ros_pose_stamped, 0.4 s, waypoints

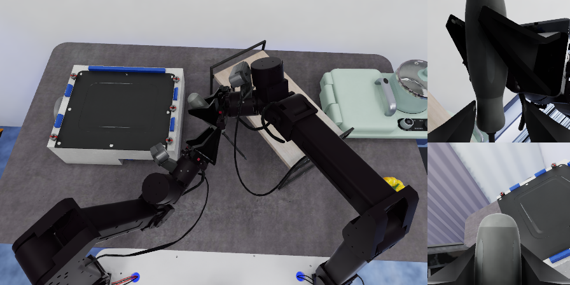R 362 42 312, 7 96 -27, 87 -20 -46, 31. L 319 -4 284, 72 -58 38, -61 -27 74, 42. Camera -6 6 861, 45 -1 -89, 0 -100 1
right_pose: {position: {x: 0.3618, y: 0.0422, z: 0.3122}, orientation: {x: -0.701, y: -0.382, z: -0.327, w: 0.506}}
right_gripper: {position: 0.0307}
left_pose: {position: {x: 0.3192, y: -0.0039, z: 0.2843}, orientation: {x: 0.554, y: 0.069, z: 0.575, w: 0.598}}
left_gripper: {position: 0.0421}

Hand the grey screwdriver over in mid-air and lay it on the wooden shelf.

right_pose: {position: {x: 0.3645, y: 0.0371, z: 0.3103}, orientation: {x: -0.706, y: -0.379, z: -0.327, w: 0.500}}
right_gripper: {position: 0.0000}
left_pose: {position: {x: 0.3098, y: 0.0060, z: 0.2762}, orientation: {x: 0.555, y: 0.075, z: 0.576, w: 0.595}}
left_gripper: {position: 0.0415}
